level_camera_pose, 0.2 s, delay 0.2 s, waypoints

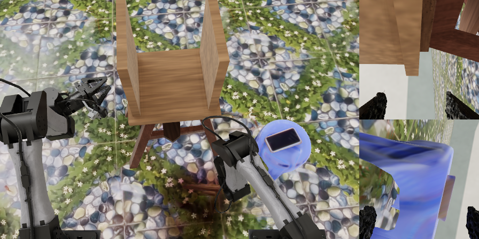R 304 1135 341, 66 32 68, 16 -94 29, 84. L -250 863 516, 80 1 60, 0 100 -2, 57. Camera 1288, 1 91 41, 100 -1 0
R576784335566532568516406529084 L438716379580501560500600498057

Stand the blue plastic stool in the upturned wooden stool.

R579784334578516561510401513084 L438716379580501561501600498057
